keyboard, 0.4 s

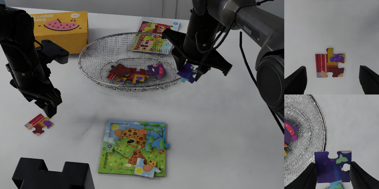R 112 505 538, -5 98 19, 80 15 -58, 43. L -232 549 472, 1 100 2, 76 1 -65, 68. Camera 616, 0 74 67, 100 0 0

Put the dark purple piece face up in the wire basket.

R> a39 w25 i3 q5 j1 x5 L> a9 f21 s8 k1 j1
